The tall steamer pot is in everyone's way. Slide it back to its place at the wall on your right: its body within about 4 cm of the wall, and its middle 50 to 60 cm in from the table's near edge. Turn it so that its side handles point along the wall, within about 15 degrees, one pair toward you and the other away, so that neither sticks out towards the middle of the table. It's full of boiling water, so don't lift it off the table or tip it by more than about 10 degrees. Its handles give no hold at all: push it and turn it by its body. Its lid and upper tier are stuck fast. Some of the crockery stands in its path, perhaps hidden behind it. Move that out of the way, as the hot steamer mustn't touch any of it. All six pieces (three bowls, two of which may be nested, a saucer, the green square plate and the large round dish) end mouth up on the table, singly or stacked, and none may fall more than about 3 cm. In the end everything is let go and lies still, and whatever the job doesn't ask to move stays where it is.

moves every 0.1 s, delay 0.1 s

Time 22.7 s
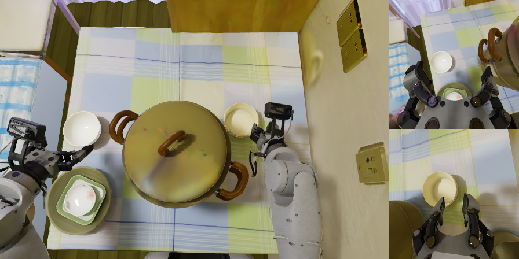C575 R551696308492569572598520492042e561660185 L419660290523557579596499473121e432655174

R501511511
R501513513
R500514512
R499514511
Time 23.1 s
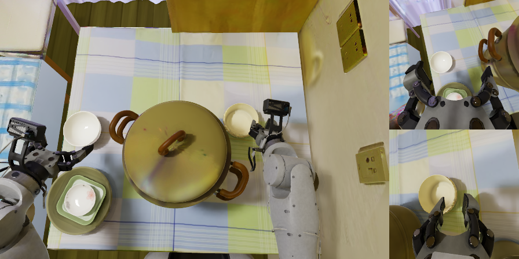C575 R551701313492569572598520492042e560659188 L419660290523557579596499473121e432655174

R499514511
R499514510
R499510509
R499508507
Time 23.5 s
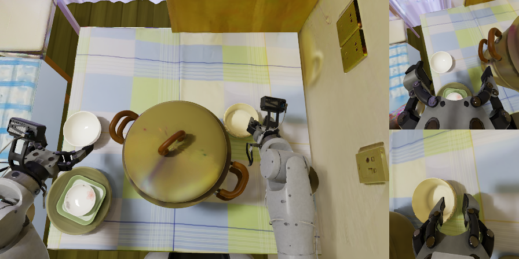C575 R551706316492569572598520492042e560658192 L419660290523557579596499473121e432655174

R500504504
R500502501
R500500500501499500460
R500500500501499500460
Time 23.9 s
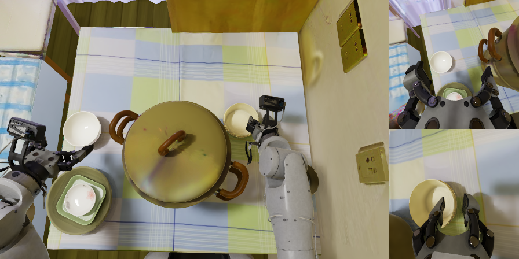C575 R551707318491569572598520492029e560658193 L419660290523557579596499473121e432655174

R501501499500500500472
R501501499500500500491
hold
hold
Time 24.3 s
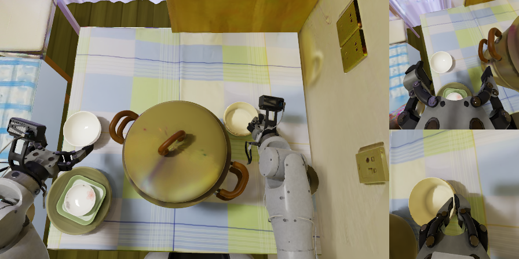C575 R550707317491569572598521493002e560658193 L419660290523557579596499473121e432655174

hold
R501494500
R501488500
R501483502
R501483501
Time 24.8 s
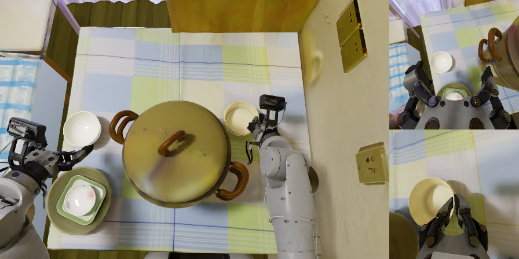C575 R551704317491569572598521493002e560658193 L419660290523557579596499473121e432655174

R501489501
R501495501
hold
hold
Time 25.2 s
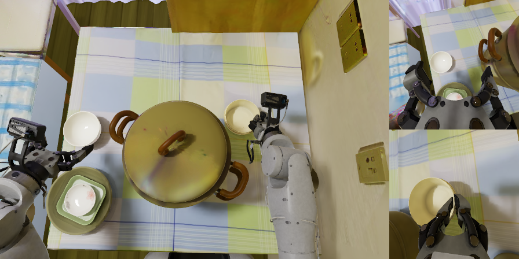C575 R551701317491569572598521493002e560658191 L419660290523557579596499473121e432655174

R503499490500501500499
R505499479500503500499
R506501469500504500499
R505502465500504500499
R503502470
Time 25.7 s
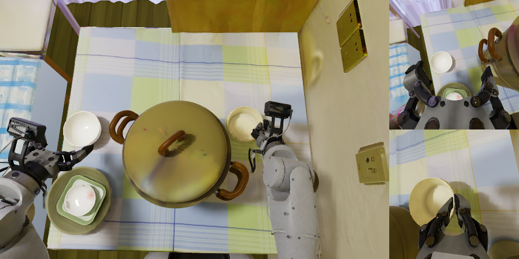C575 R553701305495569573597520488002e560660181 L419660290523557579596499473121e432655174

R503501470499503500499
R504500466500504500499
R503500467500503501499
R503501466500503501499
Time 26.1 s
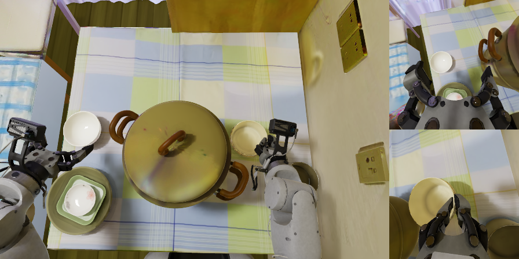C575 R555701294497569573597520484002e560660170 L419660290523557579596499473121e432655174

R504500464500504501499
R503501466499504501499
R504501466499504500499
R505500465500504500499
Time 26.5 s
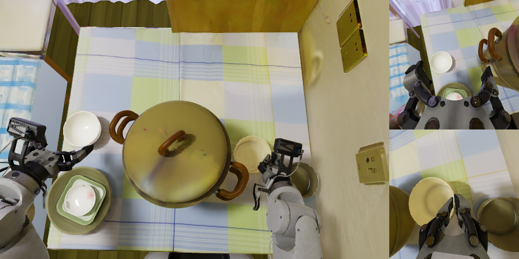C575 R558700281501569573596520479002e559658156 L419660290523557579596499473121e432655174

R504501466500504501499
R504501466500504501499
R504501464500504501499
R504502466499504501499
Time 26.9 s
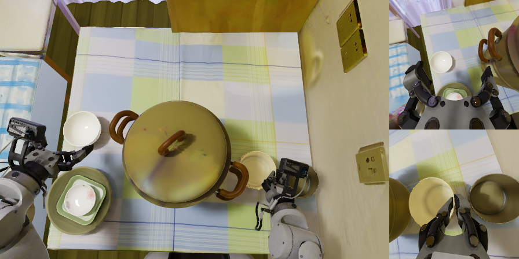C575 R560700268505568573595520475002e558653143 L419660290523557579596499473121e432655174

R505502465499504500499
R506500464500505500499
R506501466499505501499
R509501467499507501499
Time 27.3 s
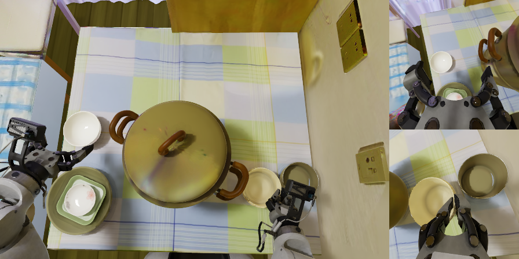C575 R563701254509569572593520469002e556646131 L419660290523557579596499473121e432655174

R514501467500510501499
R513502469500509501499
R516502470499510500499
R520501469499513500499
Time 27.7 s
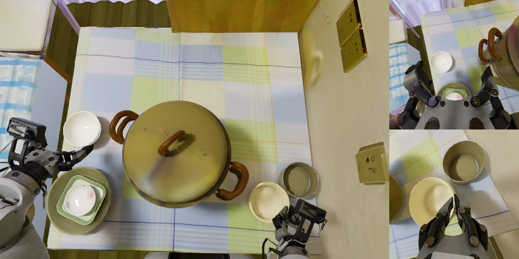C575 R569701243518568571588520458002e553637122 L419660290523557579596499473121e432655174

R518501472499513501499e497482485
R515503476499511501499e503486488
R512503482500507500499
R511504485500506500499
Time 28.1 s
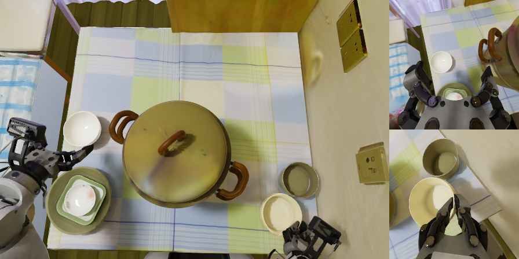C575 R576701233528569567581521445002e551631117 L419660290523557579596499473121e432655174

R509503488500505500499
R505506491500504500499e506498497
R503508494e510500498
R501508496499501500499
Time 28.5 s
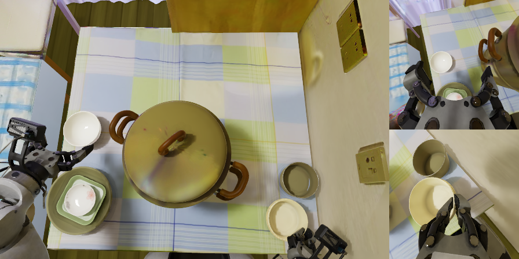C575 R579703230532569565577521440002e552629116 L419660290523557579596499473121e432655174

R502506497
R502503499
R501504501
R500505501e508504501
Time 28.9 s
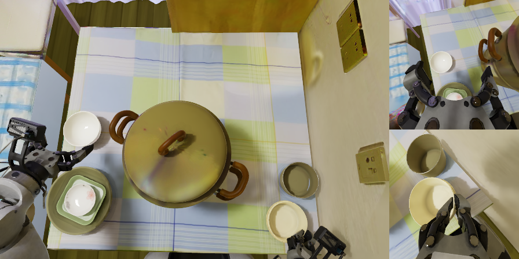C575 R579705228533569564577520439002e553630116 L419660290523557579596499473121e432655174

R500506501e509504501
R500503502
hold
R500500501501500500540
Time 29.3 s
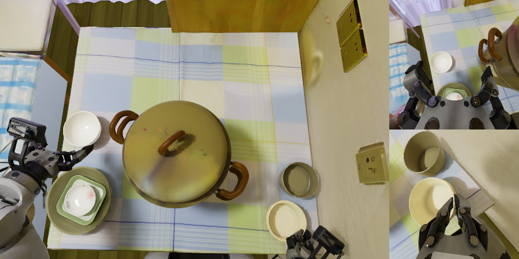C575 R579707229533569564577521439002e555631116 L419660290523557579596499473121e432655174

R500500501501500500540
R499501500500500500531
R500500500500500500511
hold
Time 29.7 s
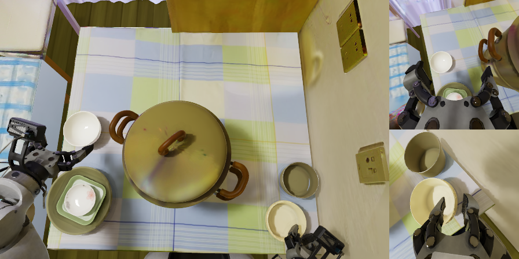C575 R579707229533569565577521439041e555630116 L419660290523557579596499473121e432655174

hold
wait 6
R497494496
R495488492
R492482487
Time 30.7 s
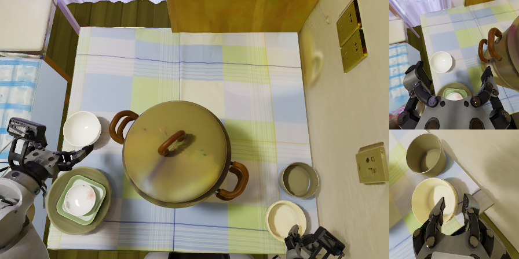C575 R579704228532568565577521440041e555628114 L419660290523557579596499473121e432655174

R490478484501500501500
R488479488506499503500 Le491499496
R487482491509498505500 Le490498495
R488487496511497507500e507479489
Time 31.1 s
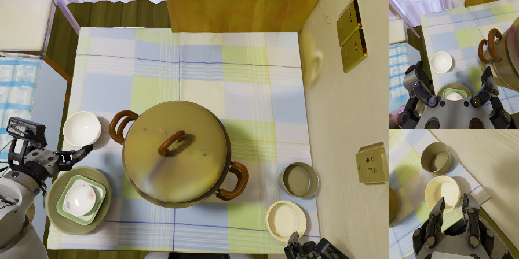C575 R574695224528563572577529444041e555619109 L419660290522557579596499473121e431655173

R488489500514496508500e510485492
R489491502515495507495
R489493501515495507495
R489492503515495507494 L504503496500501499493
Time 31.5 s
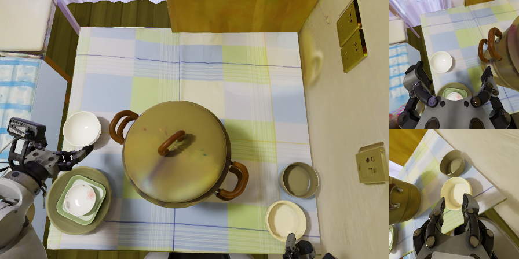C575 R569690226516547587575551458037e558614107 L419660290523557579596499473121e430655172

R488493503515495507500 L508506492501502498493e496499487
R488492504515495508500 L514511488501504496485e499499481
R488492504515495508500 L516514484500505496488
R488491505516495507495 L518516482500505495480
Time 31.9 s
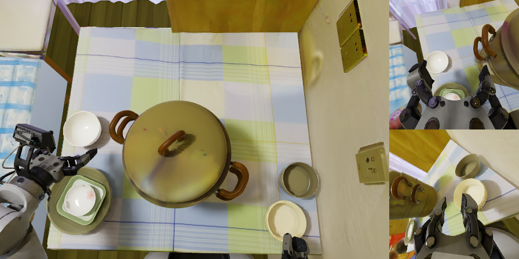C575 R564685228506527596570567477034e562616107 L424663286529555578595495468105e430655166

R488492505516495507495 L519516481501505494486
R487491506516495508494 L519516481501506494480
R487491506516495508500 L518516481500506495486
R487491506517495508500 L518517481500505495479
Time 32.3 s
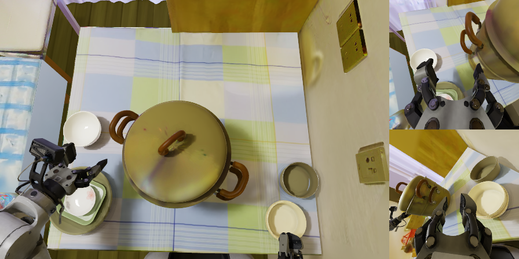C575 R559680230497502600562578500027e565623111 L432669279540551576591489460081e433654158

R487492507516495507500 L519517481501505494486e494493475
R487492508516495507495 L519518481500504495480e491491474
R486491508516495508495 L519520479499503497486
R482499513510494507493 L520518480499502498479
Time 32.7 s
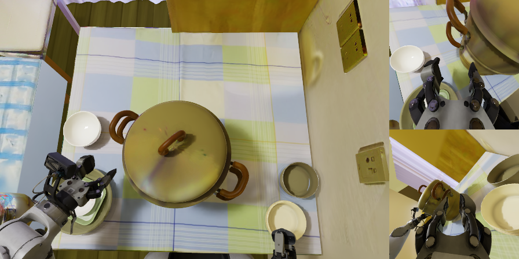C575 R554675232492477597552582523023e568632117 L440675272548546575587484454056e433651150

R477505519504492507500e518523521 L520517481499502499485e498491478
R475509523499492506492e522519519 L517514484500502499479e491490479
R474514524495491503494 L515514484500502500486
R475514523493492503500 L513512486499501500492
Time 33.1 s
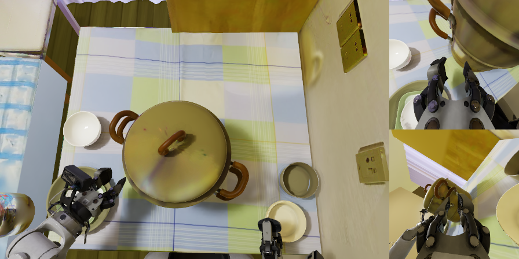C575 R545679241484477596542587527014e572640124 L447681266550545574586483452031e433648142

R477514523492493503495 L513511487499500499486e495492486
R476515523492493503495 L513509488500500499487e491491486
R476515524492492503500 L513512486500502500492
R483510517495495502500e505510513 L509508491
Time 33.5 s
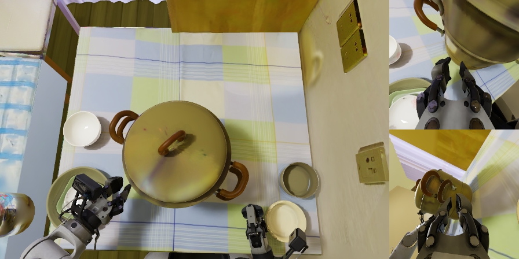C575 R535686250475489596535592520008e573644129 L452684261551544574586482452018e433645137

R485508516495495501500 L508508492499500500490
R482513517493494502500 L508507492499500500490e494494493
R483510517494495502500 L509507491500501499495e491494493
R485509514495496501500 L507506492
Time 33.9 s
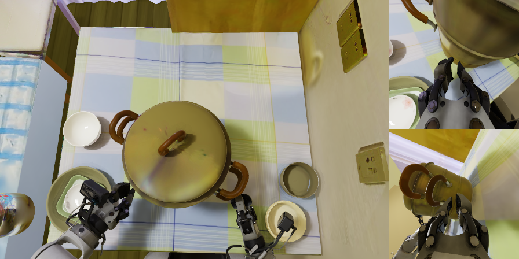C575 R528691257468497595532594514008e574648135 L456687258552544573585481451007e432644135

R489505510497497501500 L505506494
R491504508498498501492 L504504496499500500493
R492505507497498501492 L504504496500500500493
R492505507497498502500 L503503497e494497497
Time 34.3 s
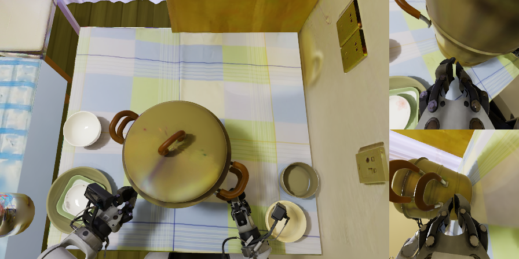C575 R525693259465500594531595511000e574650138 L457688256552544573585481451000e432643134

R493503506 L502503497e493497498
R494503505498499501500 L502503496
R494504504 L502503497
R494503505498498501500 L502504497
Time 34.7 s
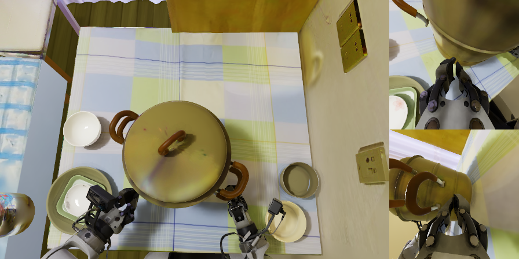C575 R524694261464502593529595509000e573651140 L458689255552544573585481450000e431642133

R494503504 L502503498
R496501503 L501502498
R498501500
hold
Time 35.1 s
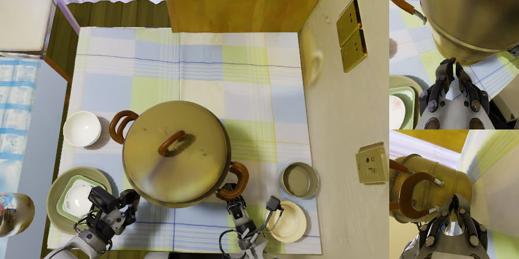C575 R523695262462503593528596509000e573652141 L459690255552544573585481450000e431642132

hold
R498501500
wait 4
R495500502 L504500504
R490500505 L507500507
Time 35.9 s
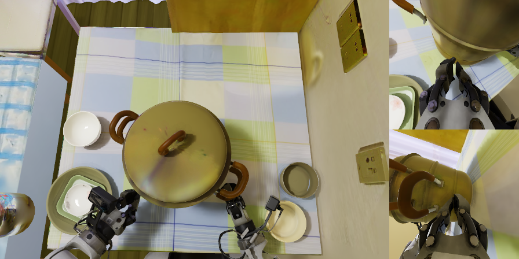C575 R522695263462503592529595508000e572652142 L459690255552544573585481451000e431642133

R488499507 L510499510
R488499508 L511500511
R491499507 L510500513500501500500
R494499506 L508500513
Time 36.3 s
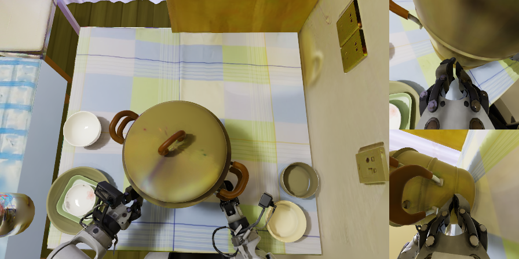C575 R517695265462503592528596508000e570654143 L463690259553545572585481450000e432645136

R498499505500501501500 L506499515500502500500
R499498504 L507498515500503499500
R500498503500501502500 L508497517501504499500
R501499503499501502500 L509497519501504499500
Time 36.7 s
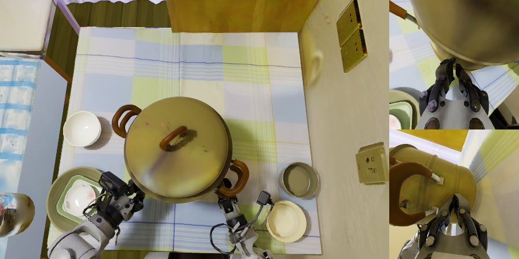C575 R517695266463503593527596508000e569654144 L464691265554545571584481448000e432648143

R502499504499501502500 L510497521501504499500
R503499505500501502500 L511496523501505499500
R504499505500501503500 L511496524501505499500
R503499504499501503500 L511496525501505499500
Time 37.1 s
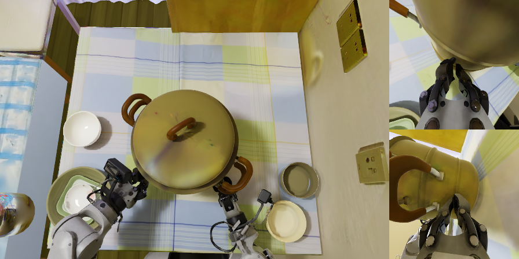C575 R517695268464503593524597506000e568654145 L467691273558545568581481444000e431652152

R503499505499502502500 L513497525501505499500
R503499505500502502500 L513497525501505499500
R503499505500501503500 L514496524500506499500
R503499505499501503500 L515496524500506499500e493503531
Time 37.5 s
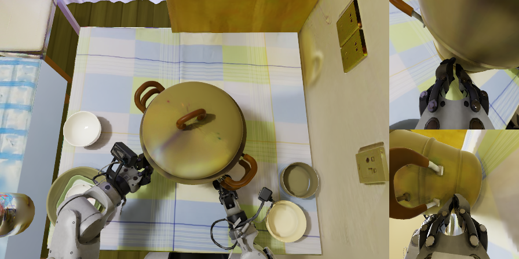C575 R518695269465503594521598504000e567655146 L471691283562545564577480439000e430654164

R503499506 L516496524501505500500e493501531
R503499506500502502500 L516497523501505500500
R504499506500502503500 L518496522501505499500
R503499505499502503500 L518496522501505499500
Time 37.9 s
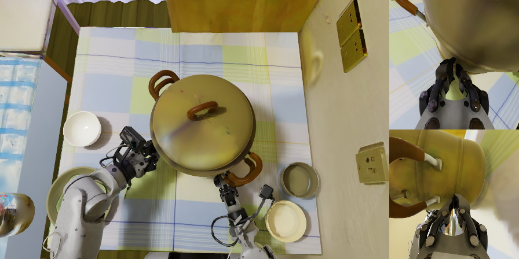C575 R519695271467503594518598503000e567655147 L475691292566545560573481434000e428654175

R504499505 L520496521501506499500
R503499505500501502500 L520496521501506499500e498496531
R504499505500502503500 L521496520500505499500e498495530
R504499505499502503500 L521497519500505500500
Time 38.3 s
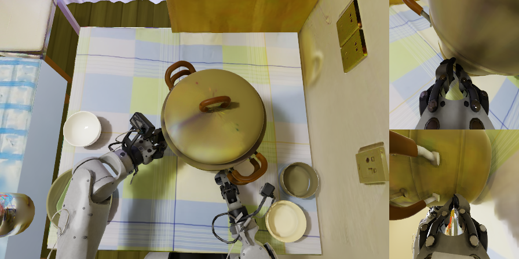C575 R520695273468503595515599502000e566656148 L482691300570545556568481430000e429653187

R504499505499501503500 L522497518501506499500
R504498506500501502500 L523496518501506499500
R504499506500502502500 L524497517500505499500
R504499506500502503500 L525496516500505499500
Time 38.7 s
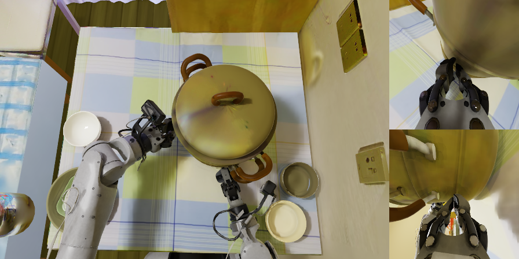C575 R521695275470503595512599500000e565656149 L489691308573545551564481426000e430651198

R505499506500501503500 L526496515500506499500e503488528
R506499506500501502500 L526496514501506499500e502487529
R506499506499502502500 L525497513501506500500
R506500506 L525498513500505500500
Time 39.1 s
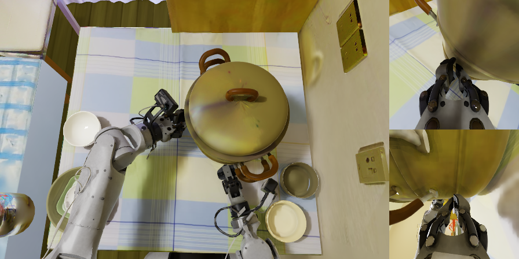C575 R522695277471504596508600499000e565657150 L497691314576545546559481422000e433646208

R505499506500501502500 L527496511500505500500
R506499505500501502500 L526496509500505499500
R504499503 L519496506500504499500
R504499503500501502500 L516497504500503499500
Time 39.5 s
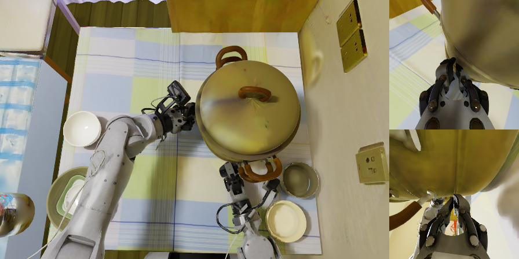C575 R524695279472503596506600498000e565657151 L505691318579545542555480419000e437642217

R504500503 L515497504501503499500e502489514
R504500503 L515497503501503500500e502489514
R503499503 L512498502500503501500
R503499502 L508498502
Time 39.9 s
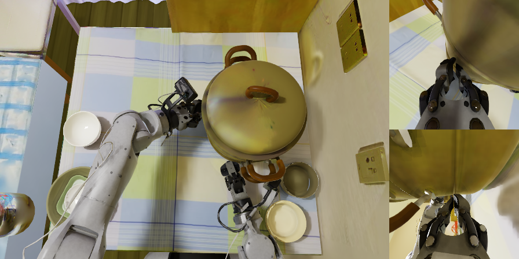C575 R525695280473503596505600498000e565657152 L509691320579545541553481417000e439638221

R503499502500501501500 L510497501
R503500502 L511497500500502499500
R503500502 L512497501500503499500
R503500502 L511497501501503499500
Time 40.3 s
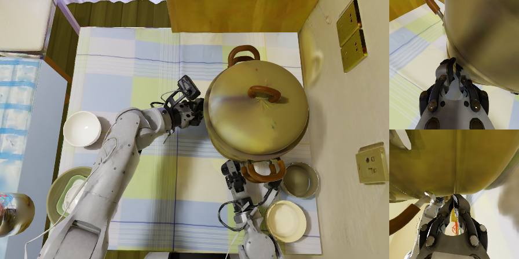C575 R525695280473503596504600498000e565657152 L511691321580545539552480417000e441636223

R502499501 L508497500
L506498498
L505498498
L505498498
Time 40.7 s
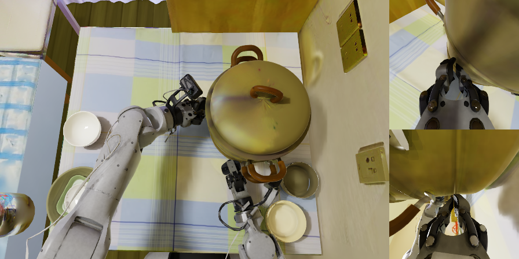C575 R525695280473503596504600498000e565657152 L512691321580545539551481416000e442635225

L505498498
L505498498
L505498498
L504498498
R501500496500502498500 L498498496501502499500
R501500492500503495500 L491498494503502499500
R504501488501505491500 L484499488506501500500
